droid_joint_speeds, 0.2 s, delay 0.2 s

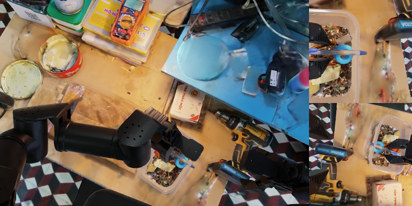R joints 16 -60 7 -142 21 49 83, 288 -245 186, 0 24 -97, 100 0 0, 62. L joints -35 25 -77 -111 -34 63 -74, 274 -26 66, -5 -20 -98, -96 27 0, 28. Camera 159 -6 1108, 23 9 -97, 34 -94 0

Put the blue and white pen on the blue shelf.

[0.00, 0.00, 0.00, 0.00, 0.00, 0.00, 0.00, 0.42, 0.00, 0.00, 0.00, 0.00, 0.00, 0.00, 0.00, 0.89]
